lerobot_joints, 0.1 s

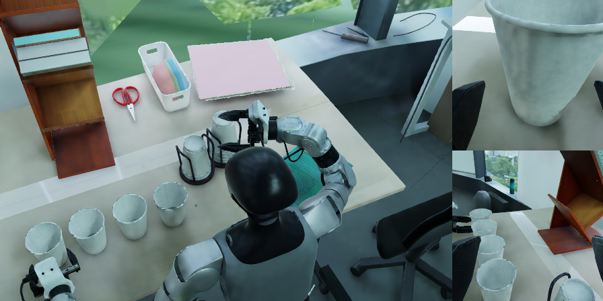R joints -47 -51 -5 -26 71 49 28, 287 -29 297, 38 92 -2, 92 -38 9, 83. L joints 4 44 41 35 -35 -2 -46, 247 449 63, 98 10 -19, 11 -99 2, 84. Camera -391 246 1117, 58 -25 -77, -38 -92 1
{"right_j1.pos": -46.9, "right_j2.pos": -51.2, "right_j3.pos": -4.8, "right_j4.pos": -25.9, "right_j5.pos": 70.6, "right_j6.pos": 49.2, "right_j7.pos": 28.5, "right_grip.pos": 99, "left_j1.pos": 4.4, "left_j2.pos": 44.1, "left_j3.pos": 40.7, "left_j4.pos": 35.0, "left_j5.pos": -34.9, "left_j6.pos": -2.2, "left_j7.pos": -46.0, "left_grip.pos": 99}

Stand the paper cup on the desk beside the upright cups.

{"right_j1.pos": -46.2, "right_j2.pos": -53.7, "right_j3.pos": -7.6, "right_j4.pos": -24.9, "right_j5.pos": 72.7, "right_j6.pos": 50.2, "right_j7.pos": 31.1, "right_grip.pos": 100, "left_j1.pos": 15.5, "left_j2.pos": 43.3, "left_j3.pos": 46.0, "left_j4.pos": 20.2, "left_j5.pos": -40.1, "left_j6.pos": 4.3, "left_j7.pos": -44.4, "left_grip.pos": 100}
